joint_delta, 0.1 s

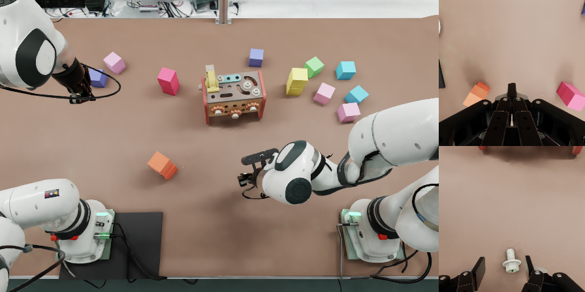R joints 46 7 22 -149 -82 164 128, 155 -84 79, 36 24 -90, 33 -94 -12, 56. L joints 14 -44 -26 -145 -18 104 -92, 330 422 341, 0 0 -100, 100 1 0, 1. Camera -87 27 1040, 35 0 -94, 0 -100 0

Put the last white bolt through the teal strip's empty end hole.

R514470514470492481489499 L500500500500500500500499
